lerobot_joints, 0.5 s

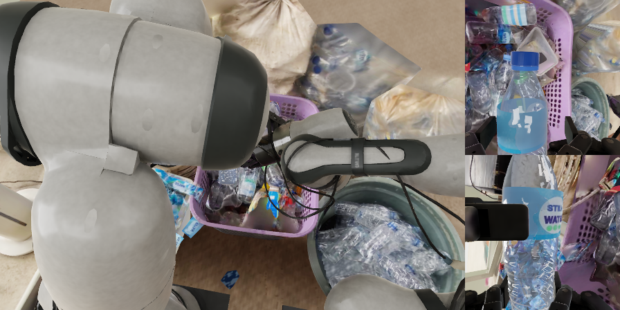R joints -56 67 59 -142 -27 167 1, 404 123 480, -11 76 -64, 20 -62 -76, 51. L joints -23 19 28 -140 -79 135 66, 482 127 498, 20 -57 -80, 4 -81 59, 84. Camera 31 40 1287, 44 8 -89, 18 -98 0
{"right_j1.pos": -55.8, "right_j2.pos": 66.9, "right_j3.pos": 58.7, "right_j4.pos": -141.6, "right_j5.pos": -27.4, "right_j6.pos": 167.3, "right_j7.pos": 1.3, "right_grip.pos": 57, "left_j1.pos": -23.2, "left_j2.pos": 19.2, "left_j3.pos": 27.9, "left_j4.pos": -139.6, "left_j5.pos": -79.1, "left_j6.pos": 134.7, "left_j7.pos": 66.4, "left_grip.pos": 94}

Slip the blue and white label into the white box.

{"right_j1.pos": -56.2, "right_j2.pos": 66.9, "right_j3.pos": 58.9, "right_j4.pos": -141.7, "right_j5.pos": -27.5, "right_j6.pos": 166.9, "right_j7.pos": 1.5, "right_grip.pos": 12, "left_j1.pos": -23.4, "left_j2.pos": 22.1, "left_j3.pos": 27.4, "left_j4.pos": -137.8, "left_j5.pos": -80.1, "left_j6.pos": 135.6, "left_j7.pos": 66.6, "left_grip.pos": 49}
